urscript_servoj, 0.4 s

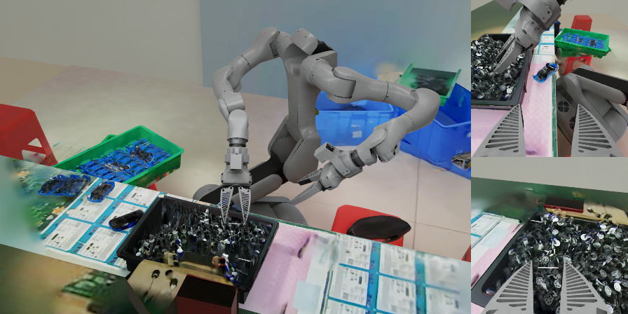R joints -16 15 -75 -72 78 -51 -22, 443 445 130, 29 69 -66, 93 -38 0, 54. L joints 165 23 -85 -136 -41 25 -71, 205 421 163, 56 -43 -71, -61 -79 -1, 100. Camera 837 1549 1178, -28 -78 -56, -94 34 0
servoj([-0.2755, 0.2670, -1.3130, -1.2534, 1.3653, -0.8978, -0.3902]) # right
rq_move(140) # right
servoj([2.8725, 0.3941, -1.4850, -2.3690, -0.7078, 0.4335, -1.2463]) # left
rq_move(42) # left

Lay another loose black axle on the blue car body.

servoj([-0.2685, 0.2643, -1.3066, -1.2596, 1.3755, -0.9056, -0.3956]) # right
rq_move(156) # right
rq_move(40) # left
